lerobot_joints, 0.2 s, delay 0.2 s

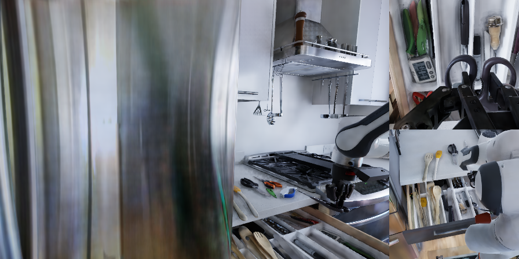R joints -11 -18 6 -152 8 139 -13, 421 -24 73, 6 4 -100, -4 100 4, 29. Camera -43 724 427, 94 -33 -10, -33 -94 2
{"j1.pos": -10.6, "j2.pos": -18.0, "j3.pos": 6.4, "j4.pos": -151.9, "j5.pos": 7.6, "j6.pos": 138.8, "j7.pos": -13.4, "grip.pos": 33}

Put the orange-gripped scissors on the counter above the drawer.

{"j1.pos": -10.0, "j2.pos": -8.9, "j3.pos": 11.6, "j4.pos": -142.7, "j5.pos": 4.0, "j6.pos": 140.0, "j7.pos": -1.8, "grip.pos": 0}
